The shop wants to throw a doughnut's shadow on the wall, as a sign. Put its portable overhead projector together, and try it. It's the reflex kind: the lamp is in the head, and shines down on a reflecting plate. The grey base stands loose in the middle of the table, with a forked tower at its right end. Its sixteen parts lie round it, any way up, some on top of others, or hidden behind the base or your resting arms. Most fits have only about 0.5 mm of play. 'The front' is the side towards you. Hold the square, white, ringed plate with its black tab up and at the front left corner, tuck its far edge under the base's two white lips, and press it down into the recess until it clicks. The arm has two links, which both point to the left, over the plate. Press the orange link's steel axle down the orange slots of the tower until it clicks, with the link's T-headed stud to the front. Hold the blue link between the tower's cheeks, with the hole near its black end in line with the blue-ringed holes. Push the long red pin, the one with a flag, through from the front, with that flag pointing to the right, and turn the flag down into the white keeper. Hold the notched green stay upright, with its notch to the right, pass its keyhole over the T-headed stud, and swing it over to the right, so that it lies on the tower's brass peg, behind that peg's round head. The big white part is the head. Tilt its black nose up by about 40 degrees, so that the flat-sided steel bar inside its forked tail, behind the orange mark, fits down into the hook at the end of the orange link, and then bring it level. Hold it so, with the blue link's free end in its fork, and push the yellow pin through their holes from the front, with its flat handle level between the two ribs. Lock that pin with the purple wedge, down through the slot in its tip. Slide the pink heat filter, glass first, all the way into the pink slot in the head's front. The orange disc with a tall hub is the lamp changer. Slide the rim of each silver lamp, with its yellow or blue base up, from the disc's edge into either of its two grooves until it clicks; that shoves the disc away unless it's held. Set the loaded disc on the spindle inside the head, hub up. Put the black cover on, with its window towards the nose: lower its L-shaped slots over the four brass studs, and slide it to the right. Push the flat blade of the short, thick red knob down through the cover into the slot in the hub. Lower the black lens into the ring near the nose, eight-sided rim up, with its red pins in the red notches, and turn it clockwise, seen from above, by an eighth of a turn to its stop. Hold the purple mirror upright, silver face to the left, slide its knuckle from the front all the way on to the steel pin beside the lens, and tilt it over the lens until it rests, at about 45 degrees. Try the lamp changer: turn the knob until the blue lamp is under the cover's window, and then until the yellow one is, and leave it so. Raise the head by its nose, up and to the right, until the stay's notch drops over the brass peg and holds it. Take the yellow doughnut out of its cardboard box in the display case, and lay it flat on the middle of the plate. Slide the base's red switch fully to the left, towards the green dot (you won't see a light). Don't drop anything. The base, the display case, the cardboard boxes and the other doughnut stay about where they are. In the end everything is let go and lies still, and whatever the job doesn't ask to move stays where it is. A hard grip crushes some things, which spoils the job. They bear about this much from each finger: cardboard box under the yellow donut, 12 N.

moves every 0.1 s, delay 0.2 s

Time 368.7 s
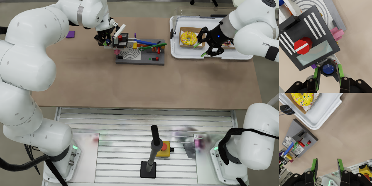C565 R565716403458591506560533427047e659643300 L453741437503600500452501412042e410631332

L495478502500495501526
L491480504499490502517
L487490507499486504508
L487497508499483505500
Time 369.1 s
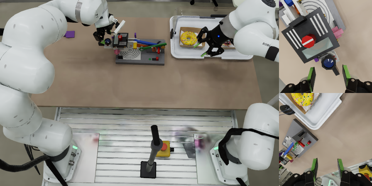C565 R565716403458591506560533427047e659643300 L452734438503600501456502410066e410630331

L487503509500482505500
L487503509500481505500
L486502509500481505500
L487502509500482505500
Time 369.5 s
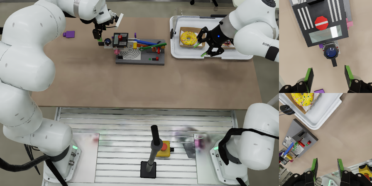C565 R565716403458591506560533427047e659643300 L447733441497600500481499402070e410631332

L487504509501482505500
L487504508501482505500
L488504508502482505500
L487503509502482505500
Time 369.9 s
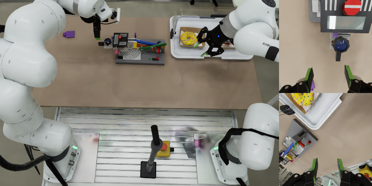C565 R565716403458591506560533427047e659643300 L441735444490600499509500400070e410632336

L487504508502482506500
L488504508502482506500
L488504509502482506500
L487504509503482505500
